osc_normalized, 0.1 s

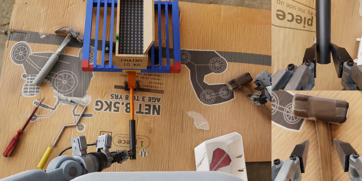R 389 -414 60, 27 21 -94, 62 -79 0, 42. L 181 26 61, 22 -63 -74, 8 -75 66, 22. Camera 107 12 1219, 25 0 -97, -1 -100 0

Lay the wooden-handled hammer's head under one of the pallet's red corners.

[0.009, 0.004, -0.026, 0.003, -0.002, 0.017, 0.16, 0.000, 0.000, 0.000, 0.000, 0.000, 0.000, 1.00]
